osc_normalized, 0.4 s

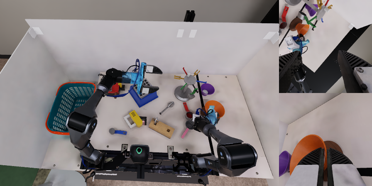R 253 -429 227, 40 -69 -60, -83 0 -55, 5. L 359 -47 450, 15 -95 -27, 62 -12 78, 74. Camera -89 29 1077, 50 3 -86, 4 -100 -1

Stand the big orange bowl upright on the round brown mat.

[0.003, -0.003, 0.002, -0.001, 0.005, -0.002, 1.00, 0.000, 0.000, 0.000, 0.000, 0.000, 0.000, -0.55]
